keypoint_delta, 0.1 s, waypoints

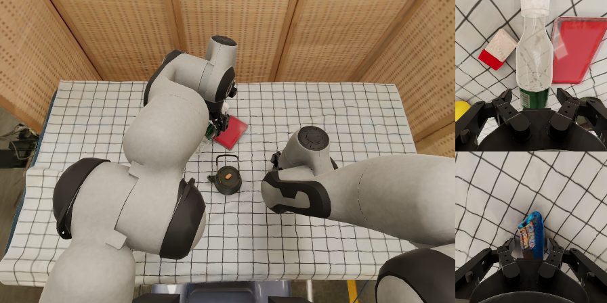R 200 837 247, 0 100 1, 49 0 -87, 66. L -61 807 423, -19 94 -29, 85 1 -53, 85. Camera 858, 2 92 38, 100 -2 0

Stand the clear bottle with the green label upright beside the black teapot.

R499474499498500504503500496 L497511496496501502505501498
